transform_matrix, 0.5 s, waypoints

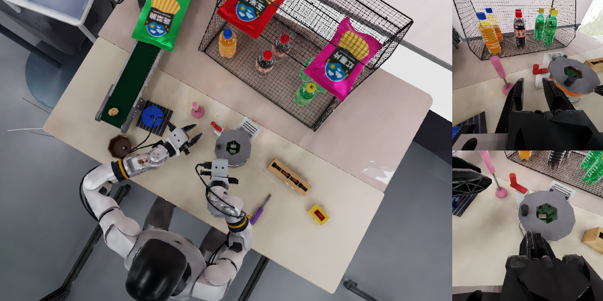R 318 4 98, 65 27 -71, 40 -92 2, 0. L 373 123 121, 85 -37 -36, -40 -92 1, 30. Camera 263 -42 1268, 8 4 -100, 47 -88 0
right matrix: 0.642 0.399 0.655 0.318 0.292 -0.917 0.273 0.004 0.709 0.016 -0.705 0.098; gripper: 0.000
left matrix: 0.340 -0.397 0.853 0.373 -0.133 -0.918 -0.374 0.123 0.931 0.014 -0.365 0.121; gripper: 0.030

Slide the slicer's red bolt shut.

right matrix: 0.637 0.392 0.664 0.321 0.277 -0.920 0.276 0.005 0.719 0.008 -0.695 0.103
left matrix: 0.372 -0.419 0.829 0.396 -0.171 -0.908 -0.382 0.101 0.912 0.000 -0.409 0.106
